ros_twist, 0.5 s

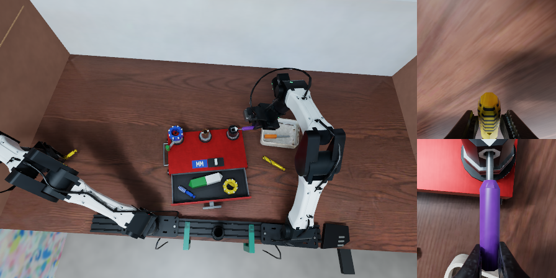R 397 -121 99, -11 42 -90, 97 24 0, 13. L 219 635 55, 24 -22 -94, 67 74 0, 15. Camera -15 52 931, 38 1 -92, 7 -100 1

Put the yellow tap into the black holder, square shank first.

right_twist: {linear: {x: 0.000, y: 0.000, z: 0.000}, angular: {x: 0.00, y: 0.00, z: 0.00}}
right_gripper: {position: 0.000}
left_twist: {linear: {x: 0.011, y: -0.103, z: 0.049}, angular: {x: 0.31, y: -0.23, z: -0.37}}
left_gripper: {position: 0.000}
